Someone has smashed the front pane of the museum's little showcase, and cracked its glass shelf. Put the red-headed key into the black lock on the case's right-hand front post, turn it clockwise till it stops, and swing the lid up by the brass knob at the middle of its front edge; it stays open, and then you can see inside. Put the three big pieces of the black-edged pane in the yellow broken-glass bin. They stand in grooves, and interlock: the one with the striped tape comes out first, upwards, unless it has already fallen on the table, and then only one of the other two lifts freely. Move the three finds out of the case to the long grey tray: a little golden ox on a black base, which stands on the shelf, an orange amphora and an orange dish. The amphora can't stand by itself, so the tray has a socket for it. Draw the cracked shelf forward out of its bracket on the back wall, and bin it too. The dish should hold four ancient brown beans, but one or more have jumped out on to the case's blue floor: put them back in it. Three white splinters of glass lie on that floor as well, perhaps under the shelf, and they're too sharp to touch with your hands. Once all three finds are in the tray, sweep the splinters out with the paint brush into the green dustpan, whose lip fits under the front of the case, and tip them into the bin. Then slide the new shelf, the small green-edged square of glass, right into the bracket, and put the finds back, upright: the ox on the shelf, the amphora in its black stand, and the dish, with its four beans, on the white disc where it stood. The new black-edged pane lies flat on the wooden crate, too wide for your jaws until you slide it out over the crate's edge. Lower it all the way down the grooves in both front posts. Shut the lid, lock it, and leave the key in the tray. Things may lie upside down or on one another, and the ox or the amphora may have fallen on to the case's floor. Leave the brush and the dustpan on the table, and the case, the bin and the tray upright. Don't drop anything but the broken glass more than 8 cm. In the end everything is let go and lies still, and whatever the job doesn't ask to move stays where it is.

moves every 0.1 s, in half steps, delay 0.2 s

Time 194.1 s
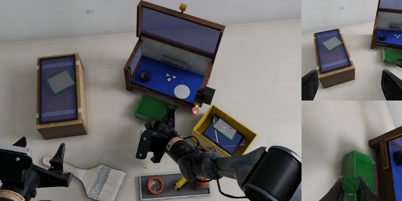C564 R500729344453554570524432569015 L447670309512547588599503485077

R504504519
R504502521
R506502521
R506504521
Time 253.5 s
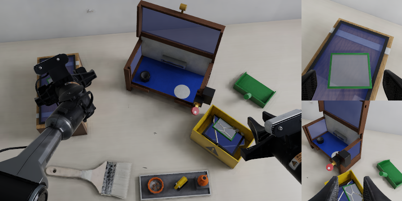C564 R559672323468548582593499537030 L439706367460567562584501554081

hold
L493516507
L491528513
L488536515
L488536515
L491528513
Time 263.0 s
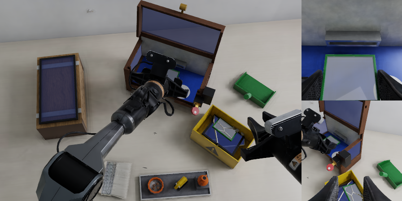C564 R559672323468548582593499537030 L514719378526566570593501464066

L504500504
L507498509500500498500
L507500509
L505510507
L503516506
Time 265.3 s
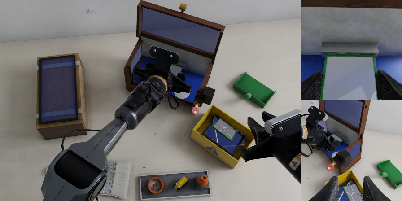C564 R559672323468548582593499537030 L516718382527566570593501464066

L509500507
L509498509
L509498507
L509498507
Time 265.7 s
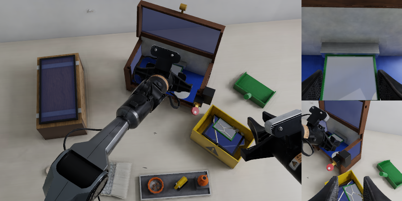C564 R559672323468548581593499537030 L516719382525567570594502465066

L509498507504504496500
L509498507504504496500
L511498507504502496500
L511498507504502496500
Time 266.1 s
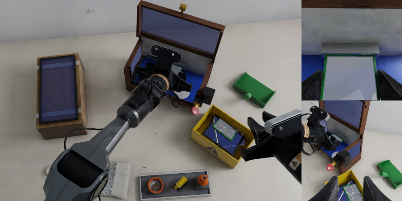C564 R559672323468548581593499537030 L516719382525568569593502464066

L509498507504502496500
L509498507504502496500
L507496495505502494500
L503496486505502494500
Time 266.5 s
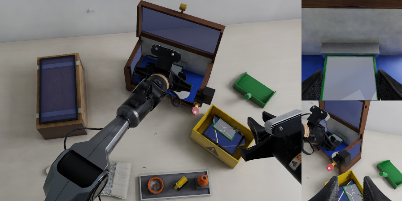C564 R559672323468548581593499537030 L516719382525568569593502464066

L503498486504502496500
L500496480
L494492477
L492488479
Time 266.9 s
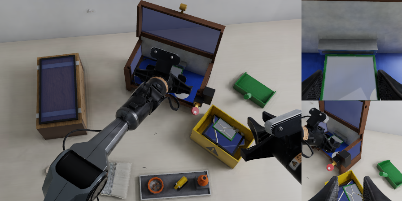C564 R559672323468548581593499537030 L517720381527567570593500464066

L494488485
L493494491
L488498497
L484502498
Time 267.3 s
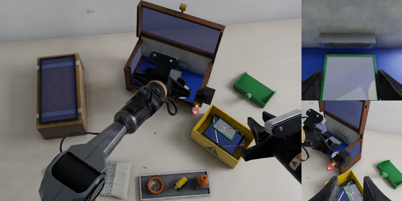C564 R559672323468548581593499537030 L516719378527566570593501464066

L486500499
L488496499
L488492501
L490490503
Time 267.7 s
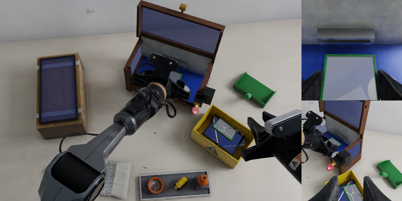C564 R559672323468548581593499537030 L516721377528566570593500463066

L490490501
L490492501
L492494501
L494496501
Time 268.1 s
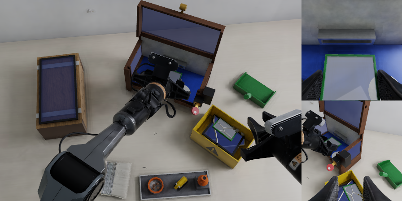C564 R559672323468548581593499537030 L515720377528566570593500463066

hold
hold
hold
hold
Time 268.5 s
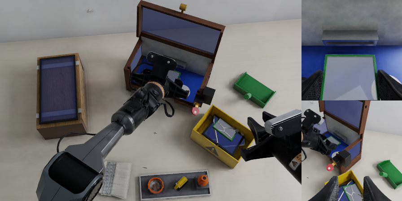C564 R559672323468548581593499537030 L514720378527566570593501463066

L501500506
L503500512
L503500512
L503502512
L503508510
L503510510
L503510510
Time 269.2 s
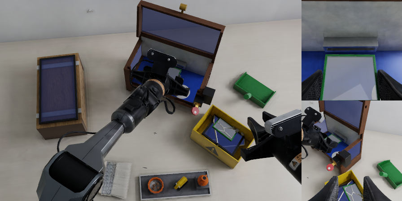C564 R559672323468548581593499537030 L515718379528565571593501463066

L501510508
L502510504
L500508502
L500508502
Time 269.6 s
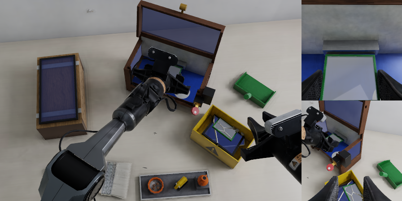C564 R559672323468548581593499537030 L515718381528565571593501463066

L500508502
L500508502
L500508500
L500506500
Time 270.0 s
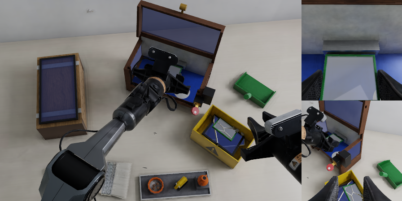C564 R559672323468548581593499537030 L515719381528565571593501463066

hold
hold
hold
L502498502
